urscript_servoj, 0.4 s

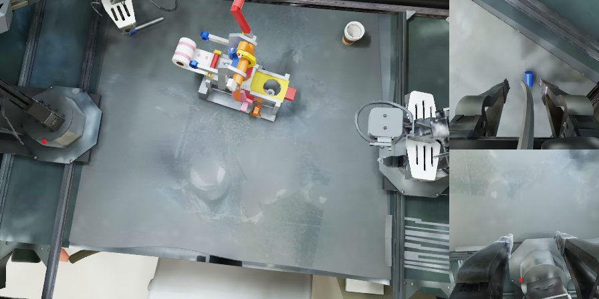R joints 12 -42 32 -3 84 14, -33 -281 245, -1 26 -97, 100 -1 -1, 48. L joints 63 3 31 1 58 32, 279 333 62, -2 2 -100, 87 49 0, 41. Camera -196 22 919, 19 1 -98, 9 -100 1
servoj([0.2128, -0.7393, 0.5672, -0.0471, 1.4692, 0.2431]) # right
rq_move(47) # right
servoj([1.0991, 0.0442, 0.5342, 0.0219, 1.0110, 0.5514]) # left
rq_move(78) # left

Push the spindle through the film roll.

servoj([0.2211, -0.6975, 0.5696, -0.0445, 1.4689, 0.2433]) # right
rq_move(44) # right
servoj([1.1088, 0.0581, 0.5360, 0.0279, 1.0059, 0.5519]) # left
rq_move(85) # left
